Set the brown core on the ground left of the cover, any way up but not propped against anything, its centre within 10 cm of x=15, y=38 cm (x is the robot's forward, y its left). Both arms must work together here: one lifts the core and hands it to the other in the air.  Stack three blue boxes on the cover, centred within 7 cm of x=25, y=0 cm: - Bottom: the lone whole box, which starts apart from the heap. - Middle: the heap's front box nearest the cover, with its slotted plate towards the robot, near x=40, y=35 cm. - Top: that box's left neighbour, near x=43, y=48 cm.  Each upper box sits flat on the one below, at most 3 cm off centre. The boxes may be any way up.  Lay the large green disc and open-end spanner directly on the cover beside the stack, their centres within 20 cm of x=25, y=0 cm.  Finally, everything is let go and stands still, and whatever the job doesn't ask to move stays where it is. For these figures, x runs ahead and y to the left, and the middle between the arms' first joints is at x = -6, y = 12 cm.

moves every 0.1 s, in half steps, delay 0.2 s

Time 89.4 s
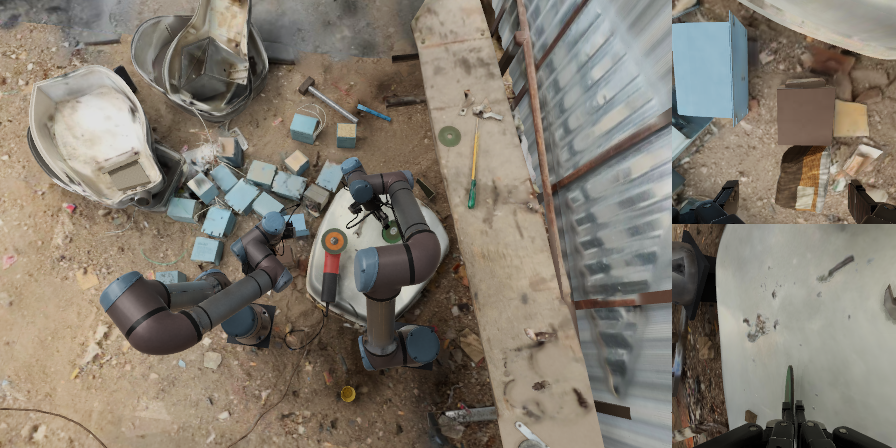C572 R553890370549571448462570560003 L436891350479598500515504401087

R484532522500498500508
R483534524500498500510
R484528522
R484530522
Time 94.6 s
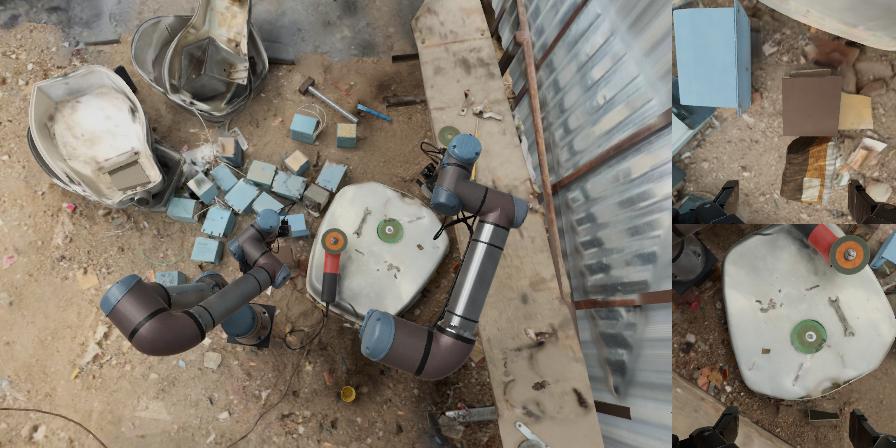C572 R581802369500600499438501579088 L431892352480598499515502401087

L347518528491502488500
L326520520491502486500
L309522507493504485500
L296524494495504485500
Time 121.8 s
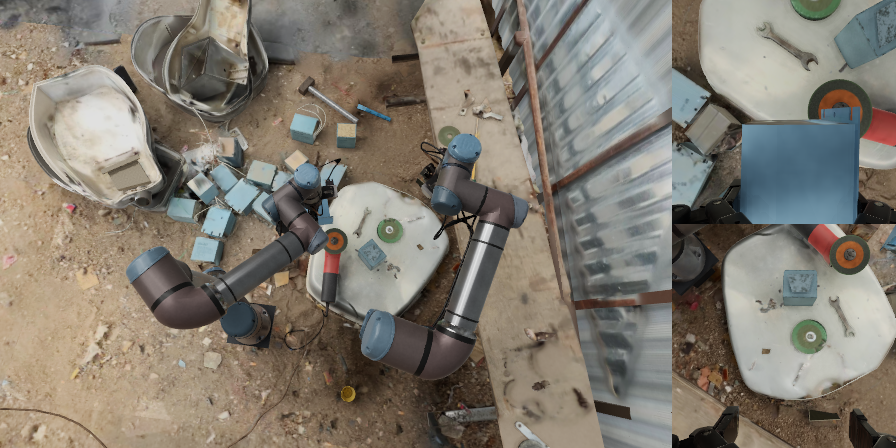C572 R581802369500600499438501579088 L482851372500600499515500401079

hold
hold
hold
hold
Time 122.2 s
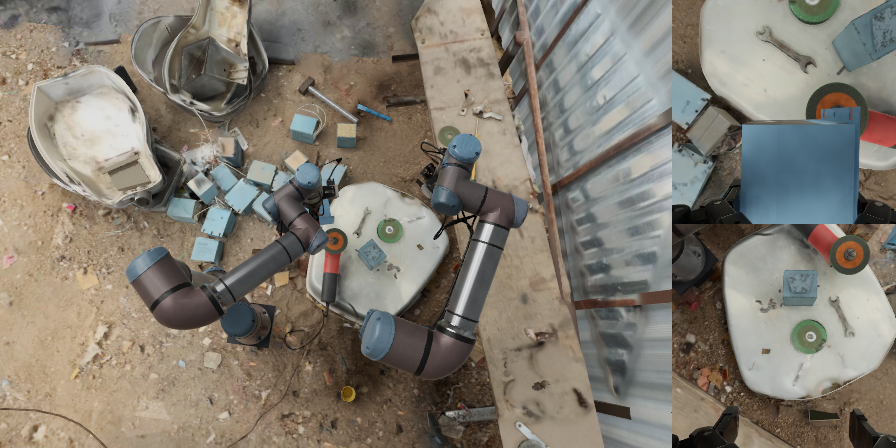C572 R581802369500600499438501579088 L483850372500600500515500401079

L516508497500510500490
L558518486502532500490
L619532465504562501490
L685550436506596501490
L735564403508624500490
L696552414506604501490
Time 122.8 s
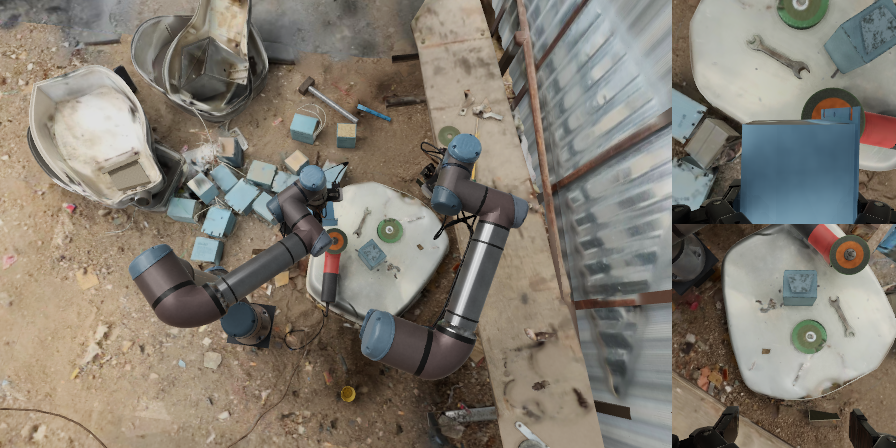C572 R581802369500600499438501579088 L489852370500600501504501400079

L709558388506612501490
L704562371508614500490
L695562361508612500490
L662552376506594499490
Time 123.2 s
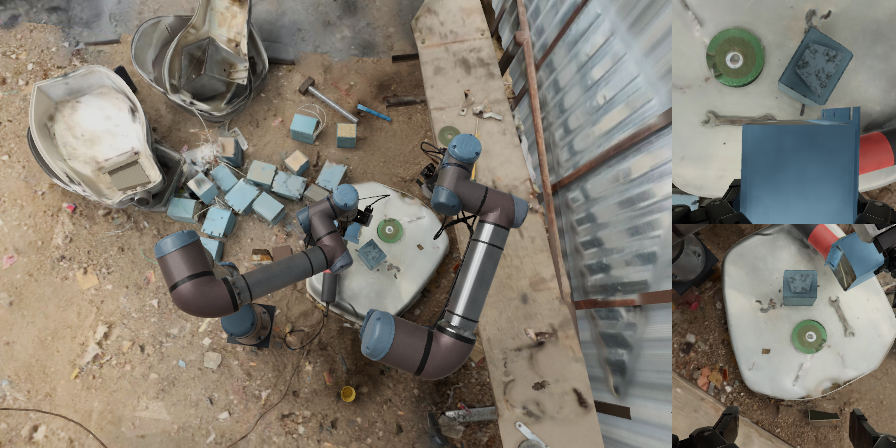C572 R581802369500600499438501579088 L514858360501600504458504409079

L612536409504566499490
L568522443502540500490
L536512468502520500490
L517506484500510500490
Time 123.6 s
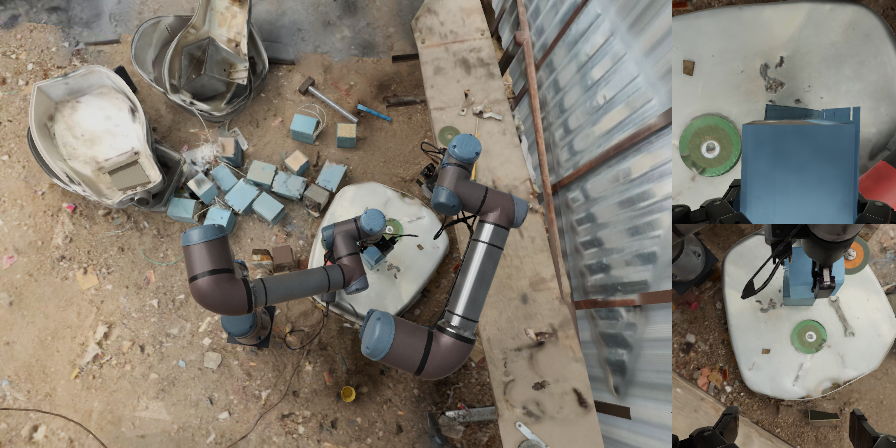C572 R581802369500600499438501579088 L534865346503600505426506433079

L509504492
L505502497
L504502497
hold
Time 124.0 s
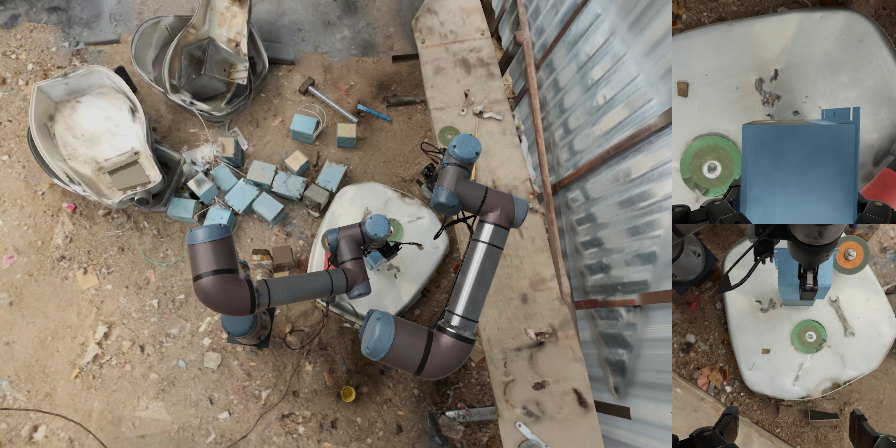C572 R581802369500600499438501579088 L537866343503600506422506438079

hold
hold
hold
hold
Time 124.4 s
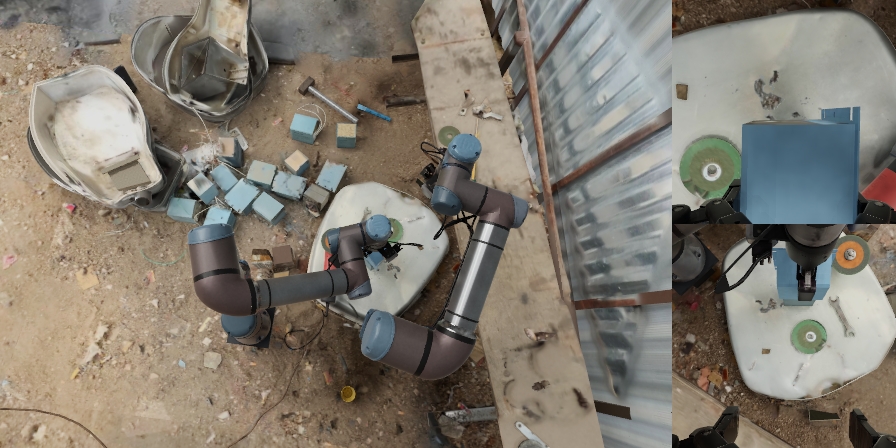C572 R581802369500600499438501579088 L537866343504600505422506438079

L498502502
L498504502
L498506502
L498506502
L498508500
L498510500
L498510500
L498510500
L498510500
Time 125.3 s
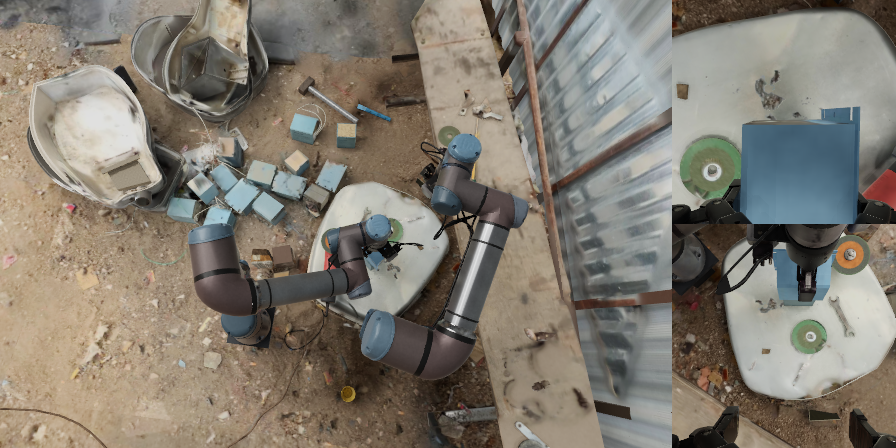C572 R581802369500600499438501579088 L537867343504600505422506438079

L498510500
L498510500
L498510500
L498510500
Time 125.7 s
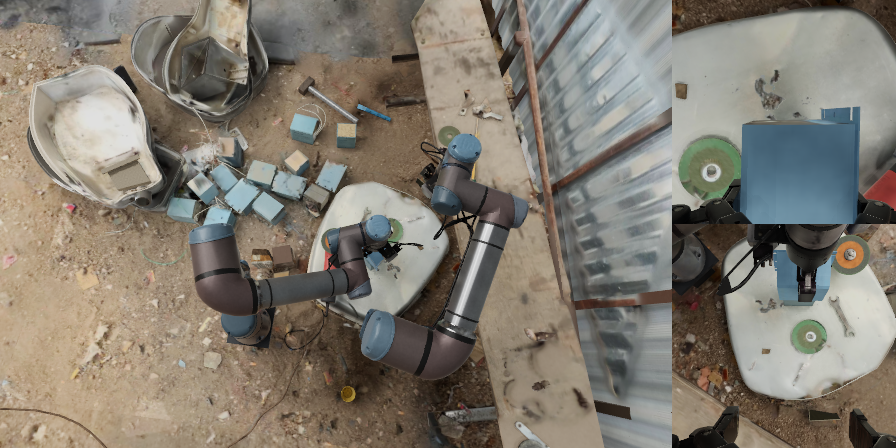C572 R581802369500600499438501579088 L537867343504600505422506438079

L498508500
L498508500
L498508500
L498510500
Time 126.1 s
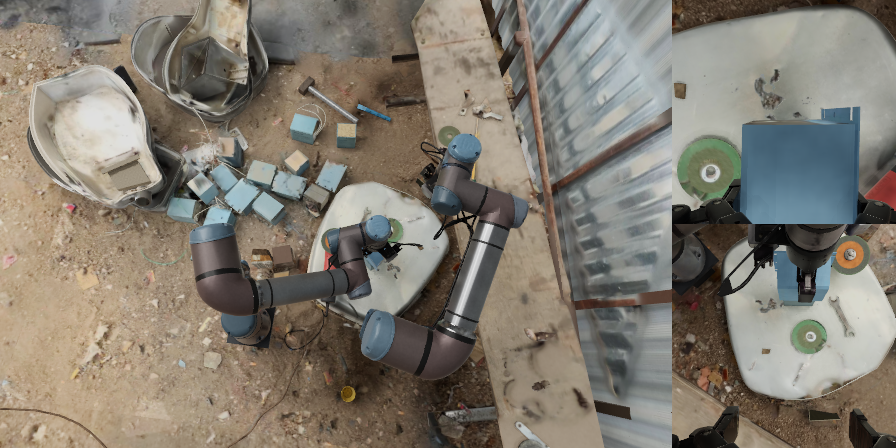C572 R581802369500600499438501579088 L537868343504600505422506438079

L500500500
hold
hold
hold
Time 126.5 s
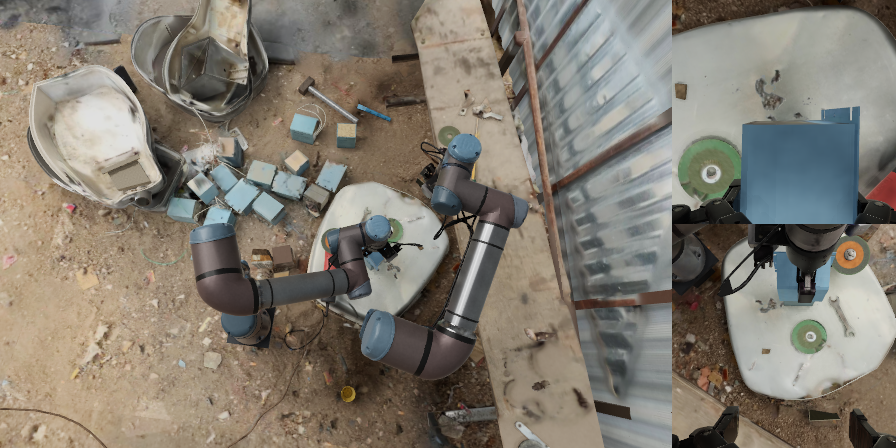C572 R581802369500600499438501579088 L538868343504600505422506438079

hold
L500500500500500500514
L500500500500500500509
L500500500500500500509
L500502500500500500509
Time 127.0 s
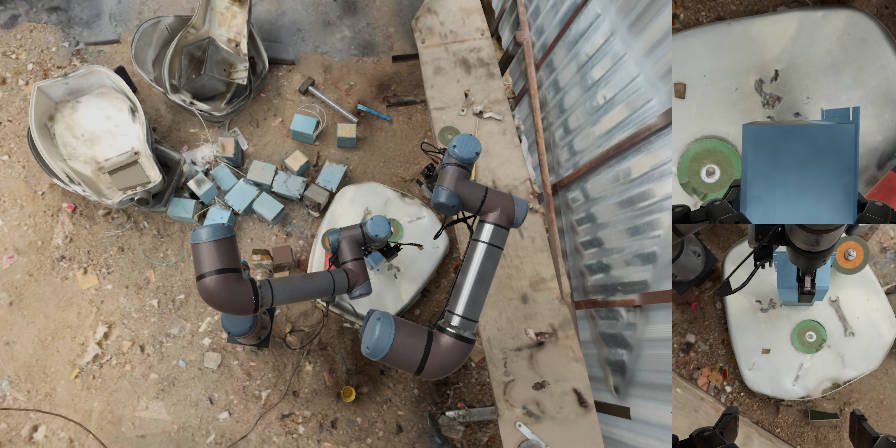C572 R581802369500600499438501579088 L538868343503600505422506438079

L500500500500500500508
hold
hold
hold
